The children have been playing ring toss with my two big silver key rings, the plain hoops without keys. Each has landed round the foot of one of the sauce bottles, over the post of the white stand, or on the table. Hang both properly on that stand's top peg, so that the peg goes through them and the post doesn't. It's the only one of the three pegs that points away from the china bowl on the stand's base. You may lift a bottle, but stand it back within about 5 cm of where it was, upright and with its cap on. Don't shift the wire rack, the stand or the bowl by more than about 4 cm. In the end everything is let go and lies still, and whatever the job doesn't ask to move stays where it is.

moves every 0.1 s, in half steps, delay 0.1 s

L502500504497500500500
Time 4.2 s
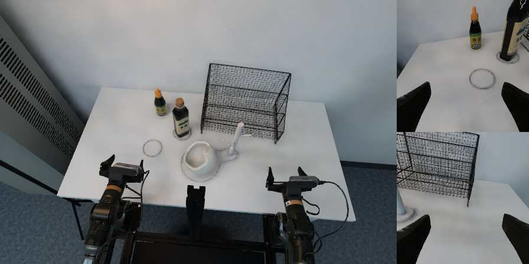C559 R582698330507530595599487497100 L434699338507538592598515486100

L503502508496500499500
L508504521490502499500
L513504531487502496500
L516506539487502494500
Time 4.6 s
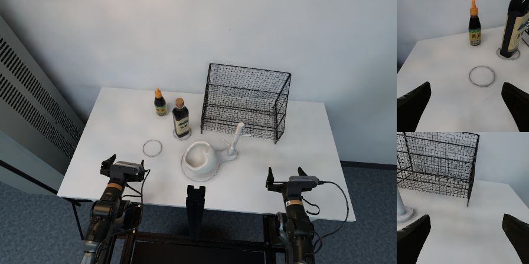C559 R582698330507530595599487497100 L435702339507543590598516485100

L521504546487502494500
L522510550488504492500
L524514551488502492500
L525522553491502492500
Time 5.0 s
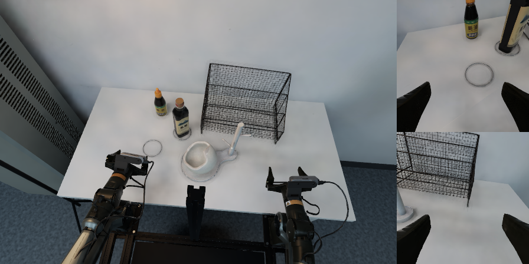C559 R582698330507530595599487497100 L438705345509552585597513481100

L525526553491502489500
L527532554492500490500
L529534554492502490500
L531536552495504490500
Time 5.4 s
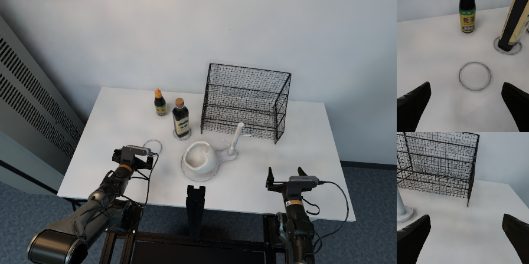C559 R582698330507530595599487497100 L441712353512559580598508480100

L531538552497504489500
L529536545498504490500
L524532539500502492500
L518522530501502493500
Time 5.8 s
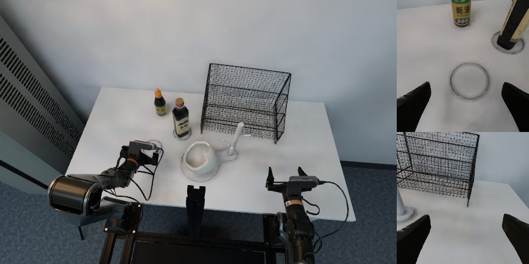C559 R582698330507530595599487497100 L445720359516563576597503477100

L514514523
L511506515
L506502508
L505498507
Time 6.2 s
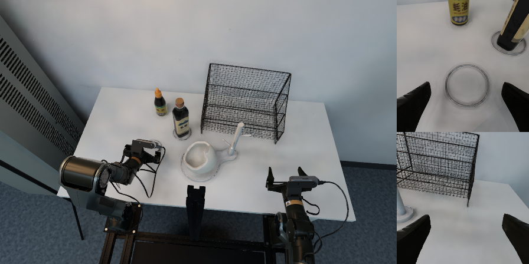C559 R582698330507530595599487497100 L447723362517563576597502476100

L503498506
L503498506
L503498506
L503498506
hold
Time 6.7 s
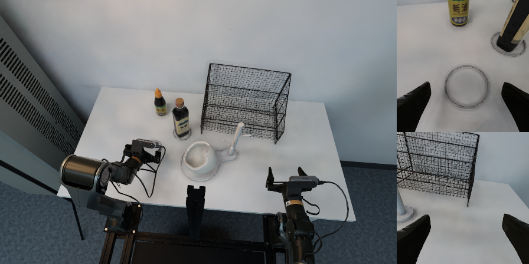C559 R582698330507530595599487497100 L447723362518562576597501476100

hold
hold
hold
L498540493487500502500
L497580486476500505500
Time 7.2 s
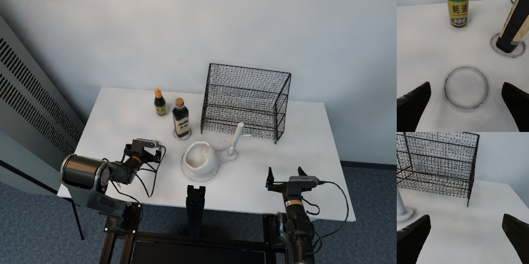C559 R582698330507530595599487497100 L447724363518563576597501476100

L499574499485500502500
L504548517500500500500
L505522527510500498500
L505516524508500500500
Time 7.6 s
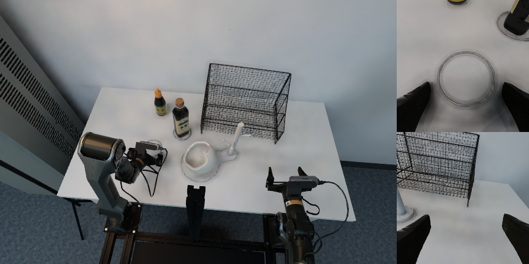C559 R582698330507530595599487497100 L448734363518567572597500476100

L499518510504498501500
L496520502501498501500
L494518495499498501500
L494514492499498501500
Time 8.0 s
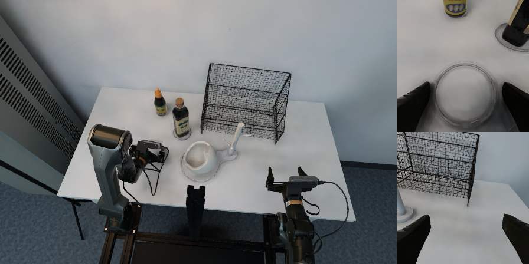C559 R582698330507530595599487497100 L450734368520561577597500475100

L492514488496496502500
L491514486493496502500
L491514486492498503495
L491514486492498503495
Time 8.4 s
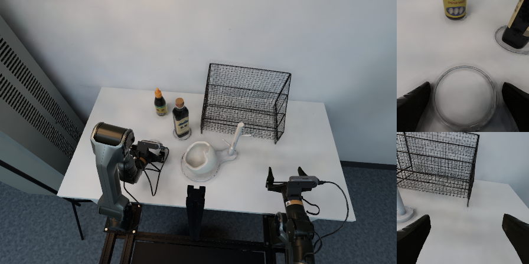C559 R582698330507530595599487497100 L450734368520559578597500475099

L491514483492498503490
L491514483492498503490
L492512488493498502490
L492512488493498502491
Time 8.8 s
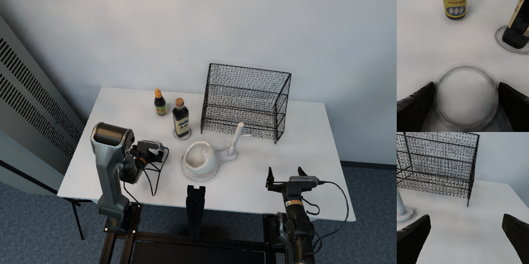C559 R582698330507530595599487497100 L450734368520559578597500475088

L494512489493498502495
L495510490493498502495
L497484500501498499495
L501460511507498498505
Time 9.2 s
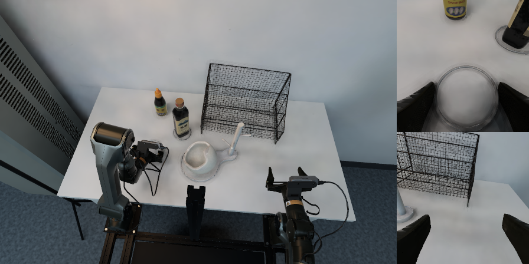C559 R582698330507530595599487497100 L450734368519560578597500476088

L504432517514500497500
L508406527524500495500
L507410520518500495500
L504430504510502498500
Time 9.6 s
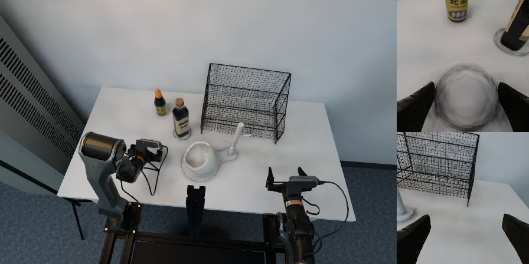C559 R582698330507530595599487497100 L449728366518561577597501476088

L500462494500502500500
L500480494497502500500
L504482504
L509476514510504498500
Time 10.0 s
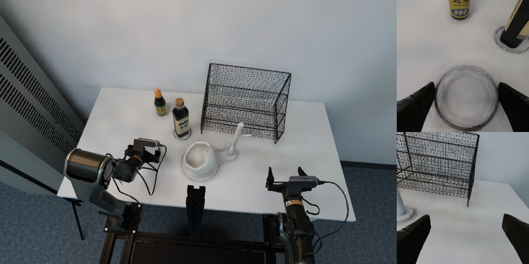C559 R582698330507530595599487497100 L447727362516567572598500478088

L511468524515504498500
L512464525517504496500
L512464525517504496500
L511464526517504496500
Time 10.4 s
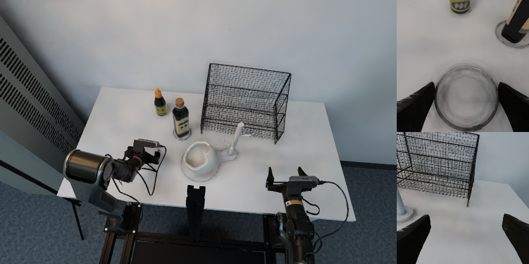C559 R582698330507530595599487497100 L447727362516568571598500478088

L511470524517504496500
L508476521513502498500
L505482515508500497500
L503492508
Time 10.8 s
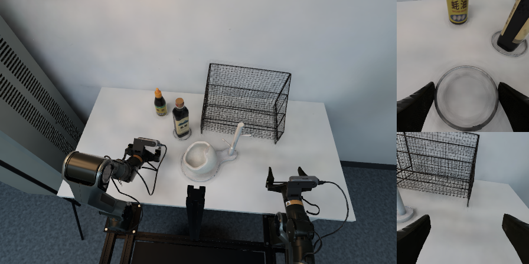C559 R582698330507530595599487497100 L448724364518564575597500477088

L502496504
hold
hold
hold
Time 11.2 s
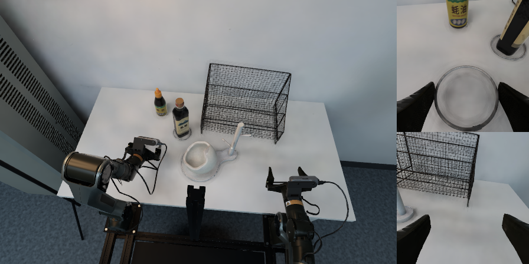C559 R582698330507530595599487497100 L448723365518563576597500477088

hold
L506502503496502502500
L510502507494504503500
L520498510486506506500
L529496513481508509500
L539488511474512511500
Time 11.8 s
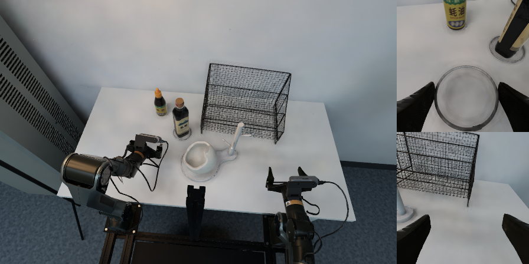C559 R582698330507530595599487497100 L451722367519565573597501475088

L544480508469512513500
L550468499465514514500
L553458489465516514500
L554446479465516514500
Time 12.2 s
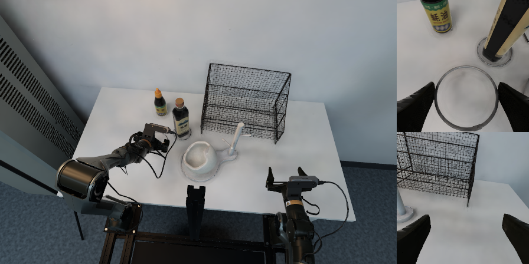C559 R582698330507530595599487497100 L459716370519576562595502468088

L557436470465516514500
L564422466465518514500
L568412462468520514500
L578404462472522513500
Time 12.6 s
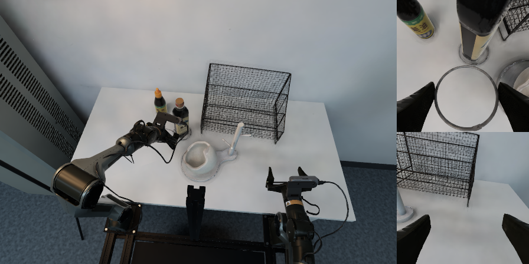C559 R582698330507530595599487497100 L469704368518586547591503458088

L582404464475524510500
L594412474479526508500
L601422484483526506500
L614432496490528502500
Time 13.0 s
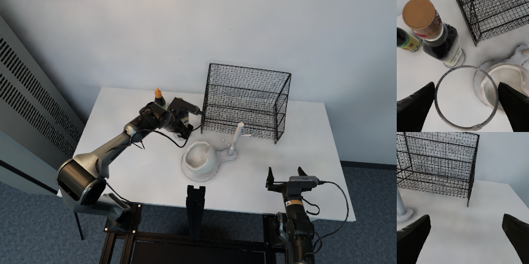C559 R582698330507530595599487497100 L484684366521590537584503446088

L623436507497530497500
L632440512505532494500
L637442514511534491500
L642448505517536491500
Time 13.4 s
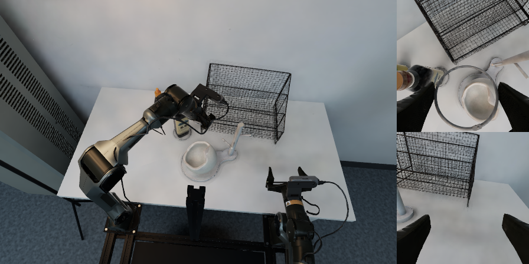C559 R582698330507530595599487497100 L505671369530588536575502434088

L644452496519540491500
L647472475522546496500
L647488458524550500500
L642520440526554510500
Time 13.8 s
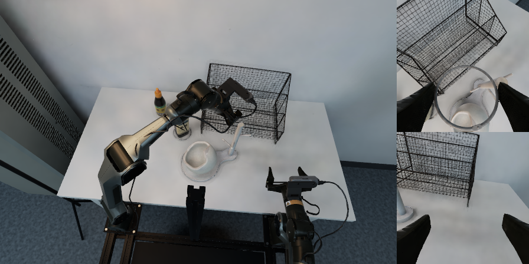C559 R582698330507530595599487497100 L530662369544581539559506419088

L637540430529558516500
L617564428532558527500
L600576429535558532500
L572580441537554539500
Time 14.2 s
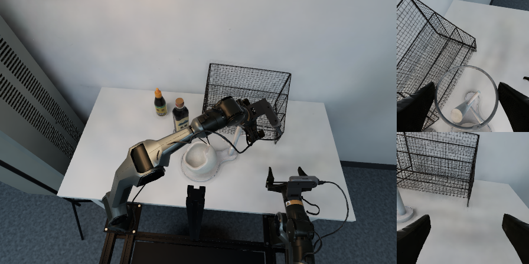C559 R582698330507530595599487497100 L551668357549579536529524407088

L552576455540552542500
L526564475542548546500
L506556487543546550500
L489546501541538551500
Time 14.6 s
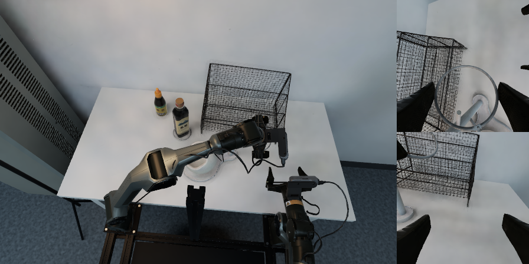C559 R582698330507530595599487497100 L560679350543581540495547412088

L478540507538534551500
L465532517526522537500
L457532523515514525500
L459534522506506514500
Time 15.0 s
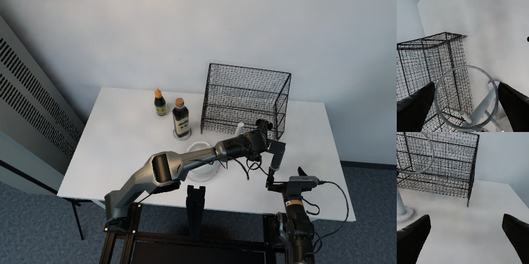C559 R582698330507530595599487497100 L557684351532581549468558425088

L466526520503504506500
L476524511
L486530501
L493526496
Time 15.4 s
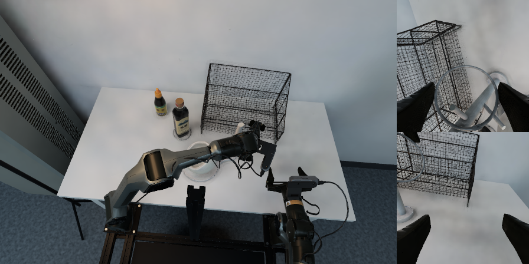C559 R582698330507530595599487497100 L552689354530582549464558426088

L497522494
L498512496
L497508494
L497508494
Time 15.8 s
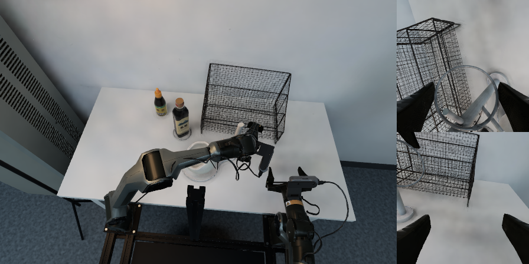C559 R582698330507530595599487497100 L551691354530581550465558427088

L495508493
L495508493
L497508494
L498508493
L498508493
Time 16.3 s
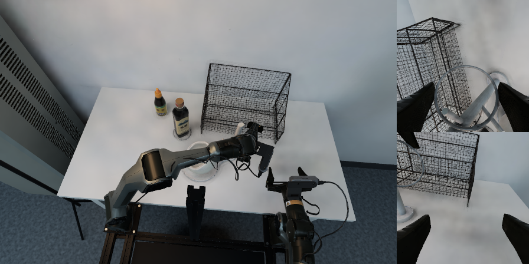C559 R582698330507530595599487497100 L551691354531581550465559427088

L500508494
L500506494
L500506494
L501506496
L501504496
L500504497
L500504497
L500504497
L500504497
L500504497
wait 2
L500502500500500500514
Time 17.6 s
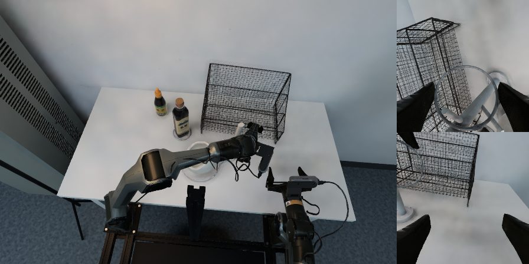C559 R582698330507530595599487497100 L551691354530581550464559427088

L500502500500500500513
L500492494500500500507
L500480494
L498456487
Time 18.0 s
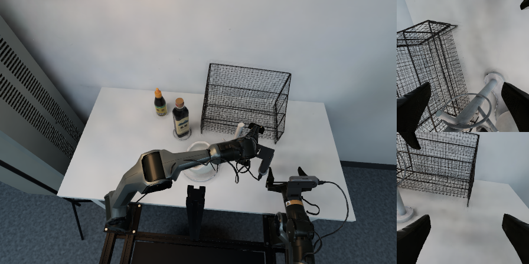C559 R582698330507530595599487497100 L551692351530582550463558427100

L498432482
L476402503504496490500
L452378523505496486500
L419378553508492485500
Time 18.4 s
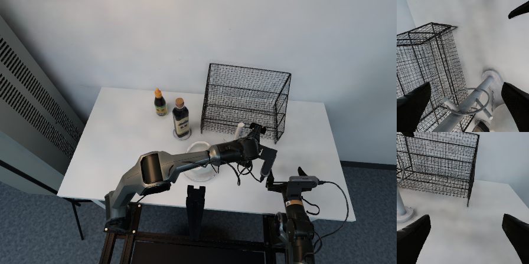C559 R582698330507530595599487497100 L550684348529582549464557427100

L396392576509486487500
L371436585510474495500
L362474583507466501500
L356504569506458503500
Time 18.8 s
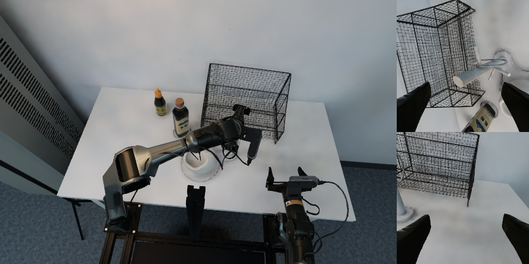C559 R582698330507530595599487497100 L536670356530579553472561426100

L353516561506452503500
L348518540506444497500
L345516524505440491500
L345518513506438481500
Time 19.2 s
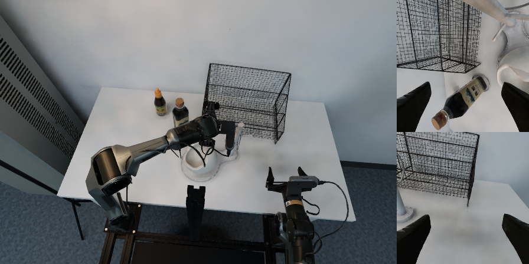C559 R582698330507530595599487497100 L508676364509580559493559420100

L347520507507438474500
L358536514508444467500
L369550522511450464500
L391568533512464463500
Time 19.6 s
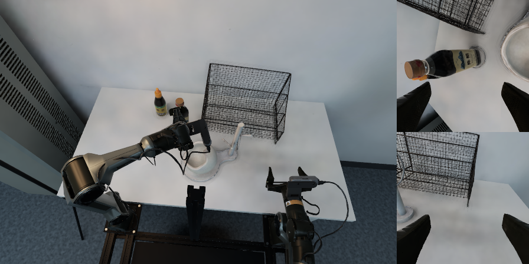C559 R582698330507530595599487497100 L485682363498580560523559422100

L408580538512472460500
L434584540509486460500
L454582539509494460500
L479574535508502459500
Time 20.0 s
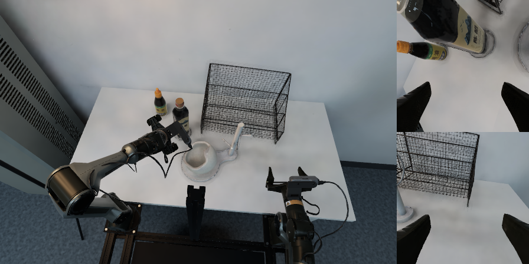C559 R582698330507530595599487497100 L466700367502579561551552431100

L494570533507506457500
L511564532502512456500
L523558532502514453500
L537546534500516449500
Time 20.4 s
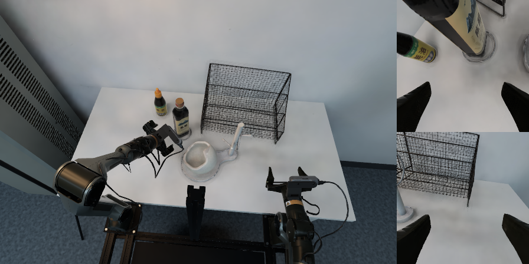C559 R582698330507530595599487497100 L464714371522576561560539431100

L543538536500518446500
L543526539502518442500
L542518541503518440500
L534504539505516445500
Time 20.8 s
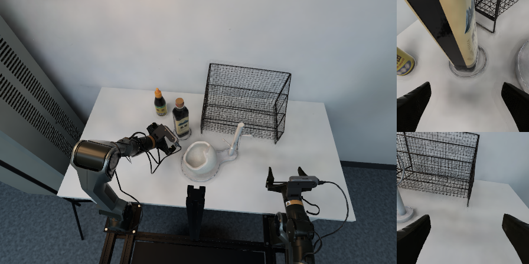C559 R582698330507530595599487497100 L470723376548568556564518425100

L527494538506512449500
L517488529508508461500
L510488522507506471500
L504486517508504483500
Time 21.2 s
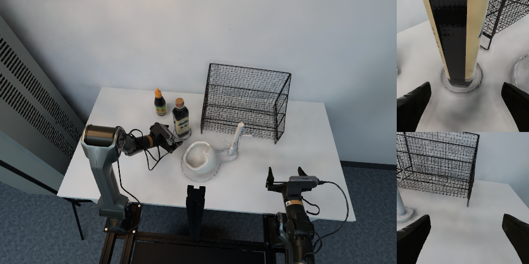C559 R582698330507530595599487497100 L475725380566553553563500422100

L501486514508504491500
L499486513507502495500
L498488511506502497500
L498488511506502497500
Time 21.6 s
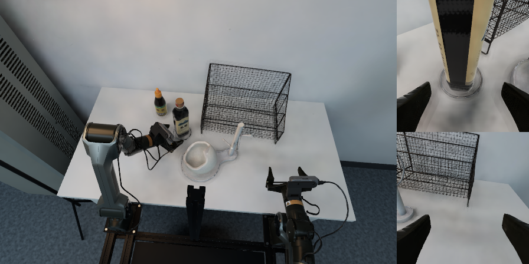C559 R582698330507530595599487497100 L475725381569550553562498421100

L496488510506502497500
L499492507
L499496504
hold
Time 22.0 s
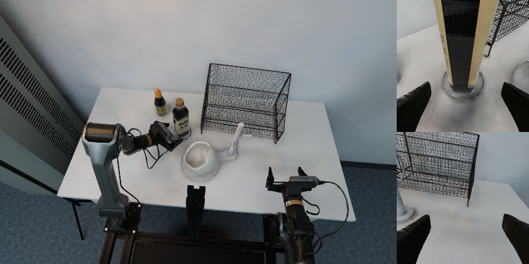C559 R582698330507530595599487497100 L475724382570548553561499421100

hold
hold
hold
L506522503496500502500
L510542504493500502500
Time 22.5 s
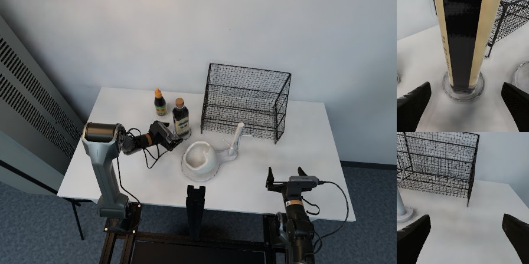C559 R582698330507530595599487497100 L475724382570548553561498421100

L519548512494500503500
L526542521
L530530530504498501500
L527522530506498500500
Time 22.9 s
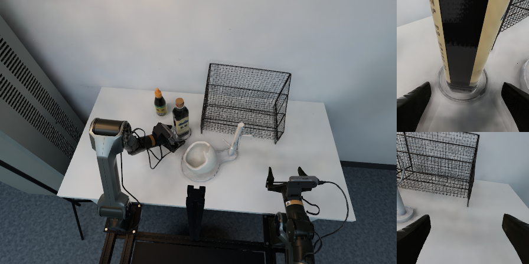C559 R582698330507530595599487497100 L478731384570550551561497421100

L519518523
L514516518
L508514510503498500500
L502516504
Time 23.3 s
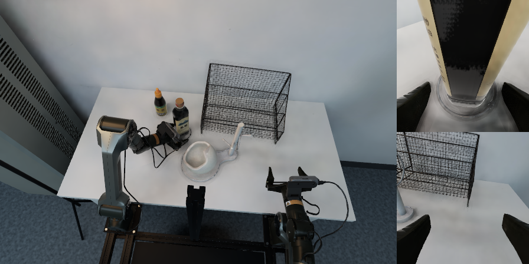C559 R582698330507530595599487497100 L481734388570548553560500420100

L499516499501496501500
L497514497
L496514496
L495516493
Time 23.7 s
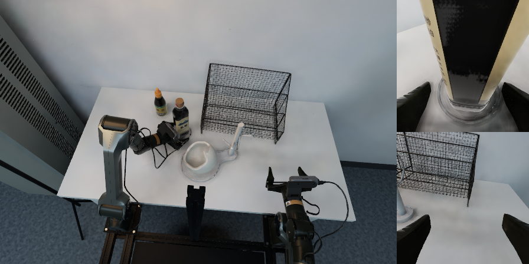C559 R582698330507530595599487497100 L482734389571545555561501421100

L495516493496498504495
L495516493496498504495
L495514493496498504490
L495514493496500504490
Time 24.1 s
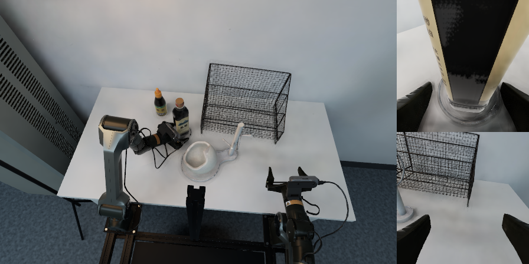C559 R582698330507530595599487497100 L482734389571545555561501421093

L494514495496500504490
L494512497496500504491
L496512496496500504495
L496510496497500503495
